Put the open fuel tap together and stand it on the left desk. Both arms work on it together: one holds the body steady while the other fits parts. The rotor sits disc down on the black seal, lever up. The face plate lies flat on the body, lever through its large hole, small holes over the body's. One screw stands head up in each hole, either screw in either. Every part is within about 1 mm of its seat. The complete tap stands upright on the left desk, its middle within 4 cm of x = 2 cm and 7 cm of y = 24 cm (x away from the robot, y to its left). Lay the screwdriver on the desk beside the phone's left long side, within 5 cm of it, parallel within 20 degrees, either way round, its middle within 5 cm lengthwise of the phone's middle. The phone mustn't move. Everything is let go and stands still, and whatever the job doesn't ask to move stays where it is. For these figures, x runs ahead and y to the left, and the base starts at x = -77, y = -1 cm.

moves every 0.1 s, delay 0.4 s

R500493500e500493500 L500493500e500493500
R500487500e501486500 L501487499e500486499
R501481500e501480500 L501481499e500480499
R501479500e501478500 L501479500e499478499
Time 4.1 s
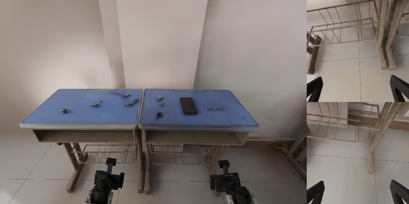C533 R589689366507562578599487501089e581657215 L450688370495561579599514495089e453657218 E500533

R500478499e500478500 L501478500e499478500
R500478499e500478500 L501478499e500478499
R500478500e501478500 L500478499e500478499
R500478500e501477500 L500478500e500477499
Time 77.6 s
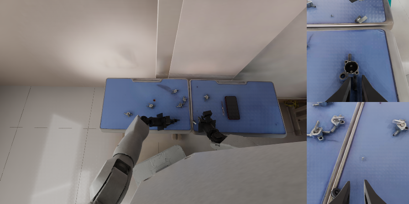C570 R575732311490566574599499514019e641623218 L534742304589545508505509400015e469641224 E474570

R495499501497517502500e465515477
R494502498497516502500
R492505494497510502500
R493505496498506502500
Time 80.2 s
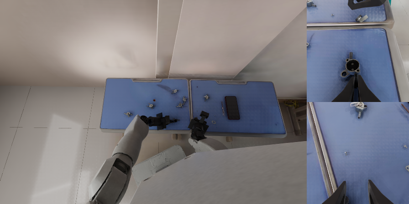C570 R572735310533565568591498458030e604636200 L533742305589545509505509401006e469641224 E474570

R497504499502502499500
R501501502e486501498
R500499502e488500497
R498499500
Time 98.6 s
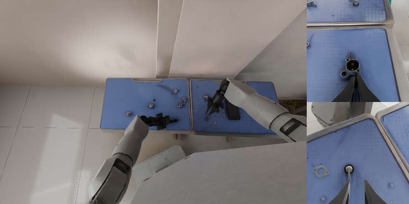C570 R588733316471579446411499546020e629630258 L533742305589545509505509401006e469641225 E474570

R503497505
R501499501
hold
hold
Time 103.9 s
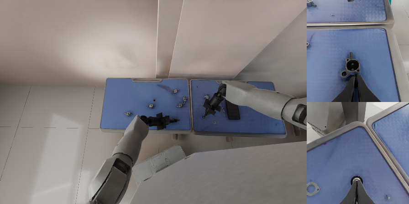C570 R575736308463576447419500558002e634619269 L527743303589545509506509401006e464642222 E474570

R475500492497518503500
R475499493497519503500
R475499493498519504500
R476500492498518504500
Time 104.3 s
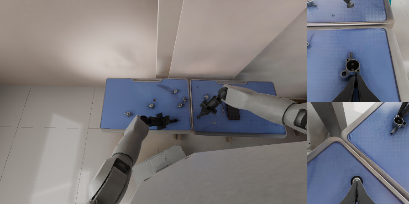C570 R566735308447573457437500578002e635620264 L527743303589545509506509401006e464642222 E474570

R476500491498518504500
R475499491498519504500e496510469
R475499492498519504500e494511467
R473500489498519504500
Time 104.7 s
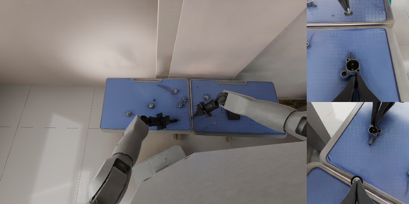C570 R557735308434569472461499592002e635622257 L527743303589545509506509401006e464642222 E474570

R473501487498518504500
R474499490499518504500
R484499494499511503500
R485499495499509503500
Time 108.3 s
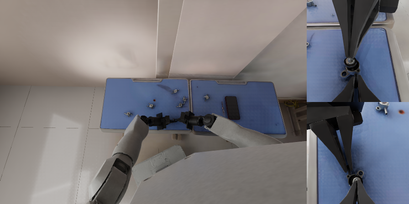C570 R533739305427566519521496598002e625632230 L527743303589545509506509401006e464642222 E474570

hold
hold
hold
R500499498500500501500
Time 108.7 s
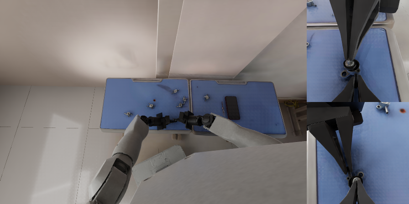C570 R532739305429568519522496598002e625632230 L527743303589545509506509401006e464642222 E474570

R500497498501500502500
R501497498501501503500
R500496498501501504500
R501497498500501504500
R502497498500501504500
R502497498501501503500
R501497498500501503500
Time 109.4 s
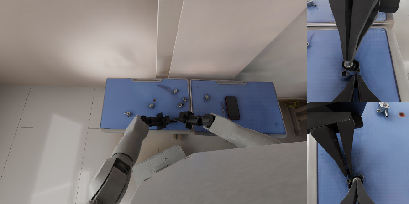C570 R532738305427565519521495598002e625632230 L527743303589545509506509401006e464642222 E474570

R500498498
R499499500500501500500
R498500501500500498500
R497501501
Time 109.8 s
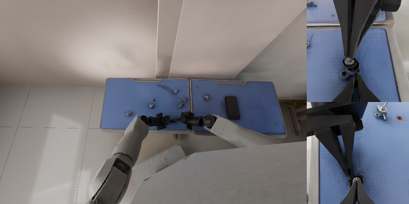C570 R532737304425563520522495597002e625632229 L527743303589545509506509401006e464642222 E474570

R499500501
hold
hold
hold
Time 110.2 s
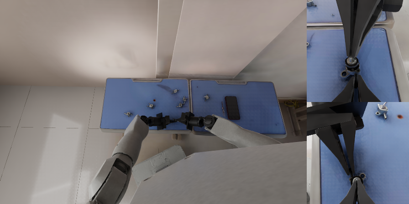C570 R533738304425563520522496597002e625632229 L527743303589545509506509401006e464642222 E474570

R501500500
R502501500501501499500
R502501500
R502501499501501500500
R501501499500501499500
R499502500
R498502500500500498500
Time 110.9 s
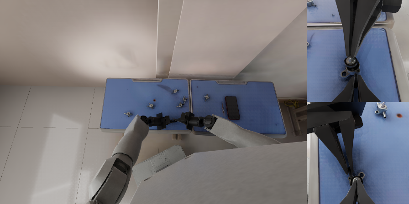C570 R533738304426564521523494597002e625632229 L527743303589545509506509401006e464642222 E474570

R498501501500500497500
R499501500499500497500
R501502500499500496500
hold
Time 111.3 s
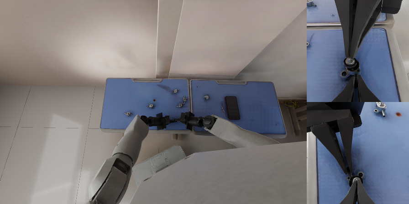C570 R533739304427565522524494597002e625632228 L527743303589545509506509401006e464642222 E474570

hold
hold
hold
R500501500499500497500
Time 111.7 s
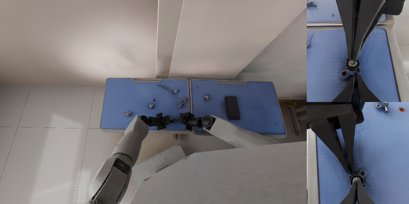C570 R533739304430568521524494597002e625632228 L527743303589545509506509401006e464642222 E474570

R500502500498499493500
R501502500499499494500
hold
hold
hold
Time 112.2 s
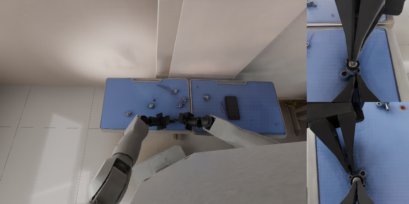C570 R532740304433571520524494597002e625633229 L527743303589545509506509401006e464642222 E474570

R498499499499500499500
R497499500498501499500
R498499500
hold
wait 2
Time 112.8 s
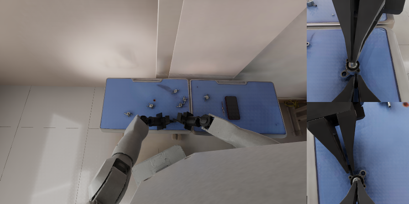C570 R532740304435573520523494597002e624633229 L527743303589545509506509401006e464642222 E474570

R500500500500501499500
R501500499
R502500498501500499500
R501500498502500499500
hold
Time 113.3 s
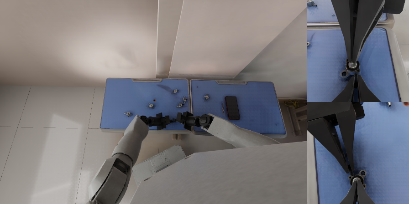C570 R532740304435574520523495597002e624633229 L527743303589545509506509401006e464642222 E474570

hold
hold
hold
R501500500501500499500
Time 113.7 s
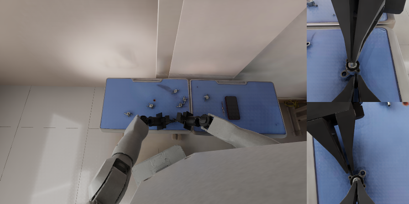C570 R532740304436574521523493597002e624633229 L527743303589545510506509401006e464642222 E474570

R500500500501501498500
hold
hold
hold
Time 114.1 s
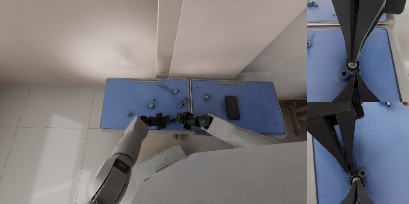C570 R532740304436574521523493597002e624633229 L527743303589545510506509401006e464642222 E474570

hold
hold
R500498501499501499500
R501498502
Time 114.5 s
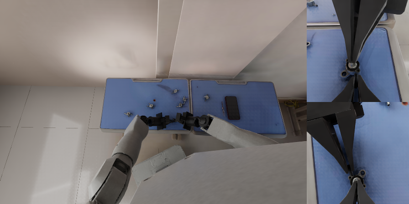C570 R532740304437575522524492597002e624633229 L527743303589545510506509401006e464642222 E474570

hold
hold
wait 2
R501498501500501502500
R501496501501501504500
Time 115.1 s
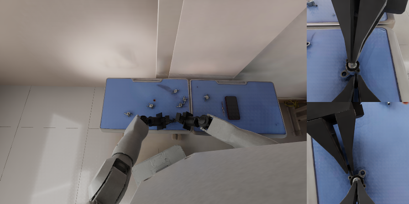C570 R532740304438575522524492597002e624633229 L527743303589545510506509401006e464642222 E474570

R500495500502500506500
R500495500502500507500
R501496500501501507500
R502497500501501506500
R501497497501500506500
R500496497501500506500
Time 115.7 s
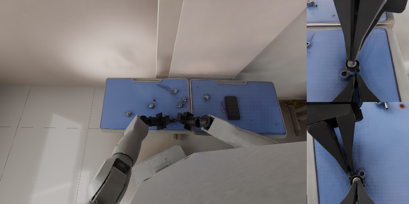C570 R532738304433571523525492597002e625632228 L527743303589545509506509401006e464642222 E474570

R500498498500501503500
R499501499
R497501499500500499500
R497501500500500498500
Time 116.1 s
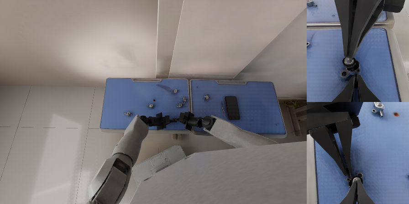C570 R532737305428564525526492596002e625632227 L527743303589545509506509401006e464642222 E474570

hold
hold
hold
hold
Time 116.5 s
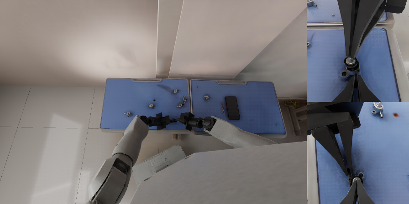C570 R533738304429565525527493596002e625632226 L527743303589545509506509401006e464642222 E474570

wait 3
R500500500
R500502500500498500500
R500502500499498499500
R500501501
R501501502500500497500
R501501502499500496500
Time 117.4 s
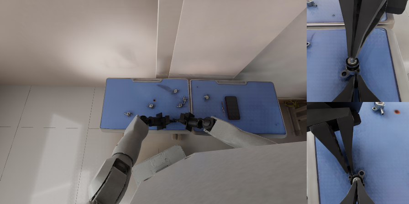C570 R532738304429566525527493596002e625632226 L527743303589545509506509401006e464642222 E474570

hold
hold
hold
hold
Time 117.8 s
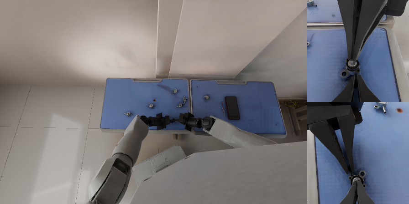C570 R532740304431568524526493596002e624633227 L527743303589545509506509401006e464642222 E474570

R501500500499500498500
R501502499499499496500
R501502499499499496500
hold
hold
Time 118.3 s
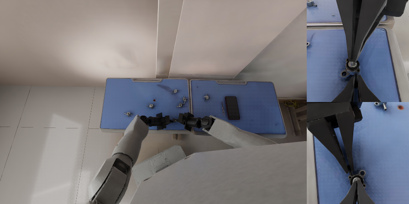C570 R532740304432569523526493596002e624633227 L527743303589545509506509401006e464642222 E474570

hold
hold
hold
hold
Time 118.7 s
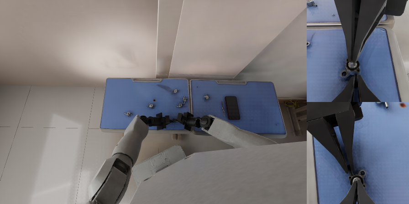C570 R532740304434571522525493596002e624633228 L527743303589545509506509401006e464642222 E474570

R498500499
R498500499500501498500
R498499500
hold
R500498501
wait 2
R500499502
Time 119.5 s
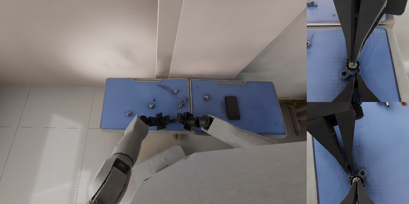C570 R532740304435573522525493597002e624633228 L527743303589545509506509401006e463642222 E474570

R500499502
hold
hold
R501500500
R501500499499501500500
R502500499
R501500499499501501500
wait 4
R500499500
R499498501
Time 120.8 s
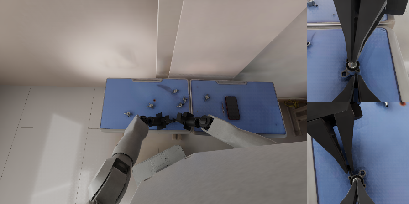C570 R532740304435573523526493596002e624633228 L527743303589545510506509401006e463642222 E474570

R499498502501500501500
R499498502
R499498501
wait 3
R500500500
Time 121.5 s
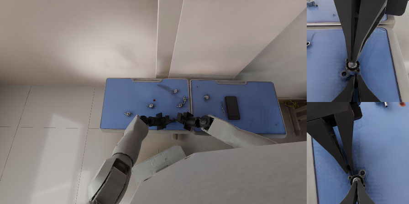C570 R532740304435572523526493596002e624633228 L527743303589545510506509401006e463642222 E474570

R500500499500500499500
R500500498
R500500497499501498500
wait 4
R501498500501500502500
R501497500501500505500
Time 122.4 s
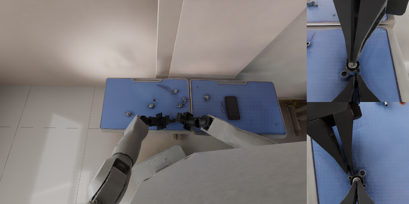C570 R532740304436573523527493596002e624633227 L527743303589545510506509401006e463642222 E474570

R501496499501499506500
R501495500501500506500
R501495500501500506500
R502496499501500506500
R502497498501499506500
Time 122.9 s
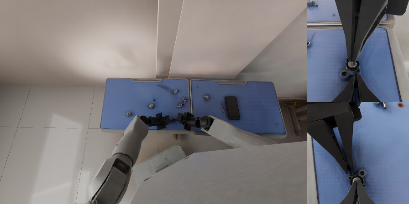C570 R532739304433570524527493596002e624633227 L527743303589545510506509401006e463642222 E474570

R502497498501499506500
R501499499500500502500
R499501500
R497501499499500498500
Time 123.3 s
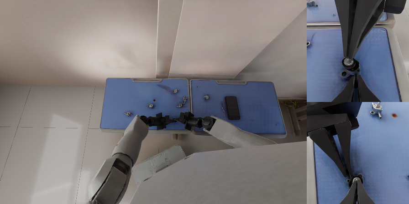C570 R532737305426563526528493596002e624632226 L527743303589545510506509401006e463642222 E474570

R497501500
hold
hold
hold
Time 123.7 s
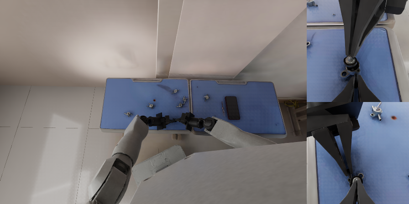C570 R532738304426562526528494596002e624632226 L527743303589545510506509401006e463642222 E474570

hold
R501500501500499497500
R502501501500499496500
R502501501500500496500
R500503500499500496500
R501503500499500496500
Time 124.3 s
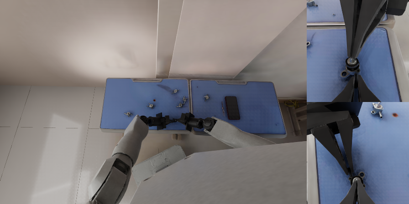C570 R533739304427564525528494596002e624633226 L527743303589545510506509401006e463642222 E474570

R501502501499500495500
R501502500499500495500
R501502500499500495500
hold
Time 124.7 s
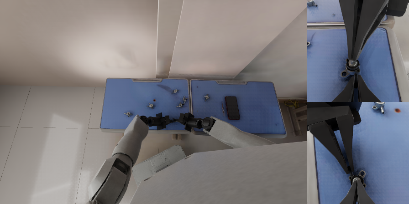C570 R532739304430567525528493596002e624633226 L527743303589545509506509401006e463642222 E474570

hold
hold
hold
R499499500500500500517
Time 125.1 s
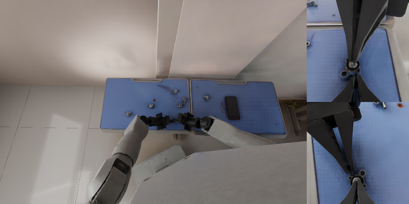C570 R532740304433571524528493596002e624633227 L527743303589545509506509401006e463642222 E474570

R500499500500500500517
R500500499500500500512
hold
hold
hold
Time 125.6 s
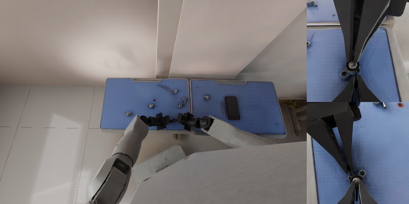C570 R532740304434571524528493596016e624633227 L527743303589545509506509401006e463642222 E474570

hold
R501498500500499500500
R501496499500498499500
R502496498
R502495498500498499500
R501497498
R501499498
R501500498
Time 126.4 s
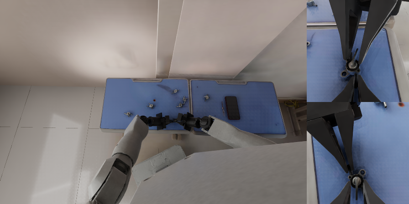C570 R532739304434571524527492596017e624633227 L527743303589545509506509401006e463642222 E474570

R500500498
R500500498
hold
hold
